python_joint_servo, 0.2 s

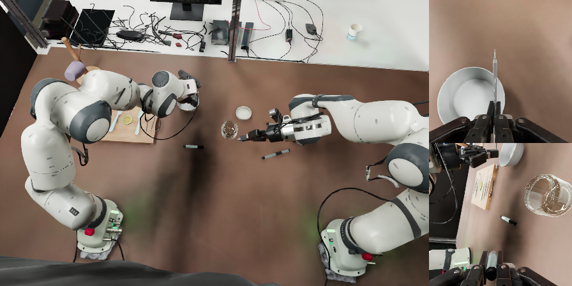R joints 25 11 12 -140 107 133 -73, 362 -76 165, -2 89 -45, 23 -44 -87, 14. L joints -30 25 -1 -124 -4 174 6, 579 192 100, 36 -23 -90, -53 -85 0, 3. Camera -146 23 1168, 43 3 -90, 8 -100 1
right.servo_j([0.432, 0.185, 0.211, -2.439, 1.861, 2.314, -1.267])
right.gripper.move(0.014)
left.servo_j([-0.532, 0.430, -0.018, -2.172, -0.076, 3.041, 0.102])
left.gripper.move(0.003)

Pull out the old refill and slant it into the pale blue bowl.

right.gripper.move(0.000)
left.servo_j([-0.606, 0.474, 0.092, -2.103, -0.067, 3.007, -0.015])
left.gripper.move(0.000)
